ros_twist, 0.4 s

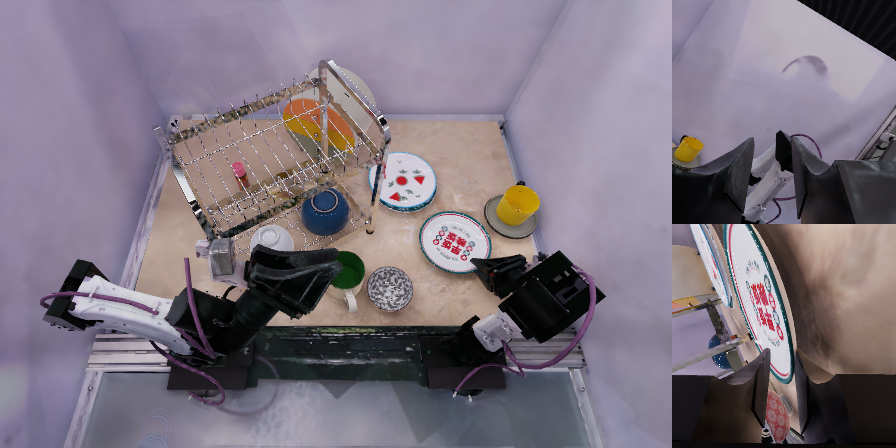R 221 -377 33, 80 29 -52, -46 -25 -85, 21. L 48 17 460, 53 -64 56, -80 -15 58, 35. Camera -172 8 955, 49 0 -87, 0 -100 0

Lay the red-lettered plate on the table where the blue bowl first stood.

right_twist: {linear: {x: -0.033, y: 0.013, z: 0.013}, angular: {x: 0.05, y: 0.04, z: 0.05}}
right_gripper: {position: 0.027}
left_twist: {linear: {x: 0.000, y: 0.000, z: 0.000}, angular: {x: 0.00, y: 0.00, z: 0.00}}
left_gripper: {position: 0.036}
